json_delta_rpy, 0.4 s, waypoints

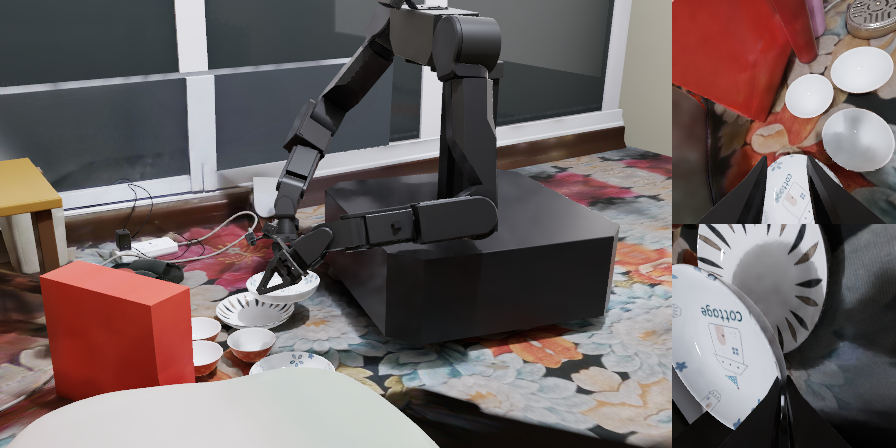R 460 -78 92, 15 50 -86, -25 -82 -52, 4. L 585 253 206, 78 -7 -62, -39 -83 -40, 33. Base. Camera 885 1715 895, -28 -90 -34, -95 30 0

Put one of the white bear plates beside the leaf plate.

{"right": {"position": {"x": 28.4, "y": -133.0, "z": 0.9}, "rotation": {"roll": 1.3, "pitch": 0.2, "yaw": -5.9}, "grip": 0.00}, "left": {"position": {"x": -25.5, "y": -21.1, "z": -39.2}, "rotation": {"roll": 13.4, "pitch": 9.7, "yaw": -20.9}, "grip": 0.34}, "base": {"forward": -0.1, "left": 0.1, "turn_left": 0.0}}
